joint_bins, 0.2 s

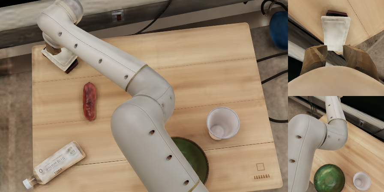R joints 30 73 43 19 -38 78 -185, 819 269 110, 15 22 -96, -76 64 3, 56. Camera 154 54 1334, 34 -4 -94, -12 -99 0

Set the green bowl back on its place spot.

105 120 127 157 142 137 105 86
